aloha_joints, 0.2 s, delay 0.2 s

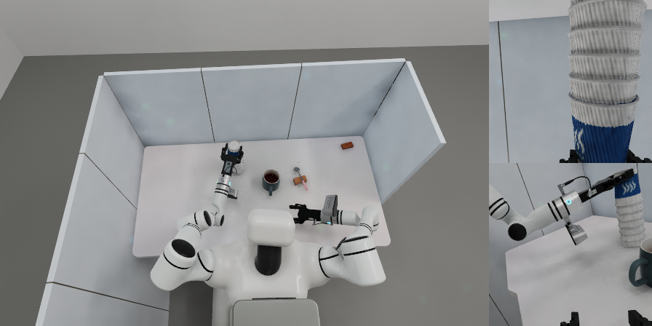R joints 17 119 -36 -44 -124 -102 70, 288 -139 82, 26 88 -40, 89 -38 -25, 62. L joints -51 -125 36 -19 33 76 -176, 554 103 213, 95 -26 19, 26 96 0, 59. Camera -159 49 1299, 50 1 -86, -2 -100 -2
[-0.882, -2.177, 0.621, -0.329, 0.569, 1.326, -3.063, 0.96, 0.293, 2.084, -0.631, -0.775, -2.162, -1.784, 1.229, 1.00]

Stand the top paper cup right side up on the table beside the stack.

[-1.023, -2.031, 0.561, -0.694, 0.530, 1.468, -2.961, 0.92, 0.293, 2.084, -0.631, -0.775, -2.162, -1.784, 1.229, 1.00]
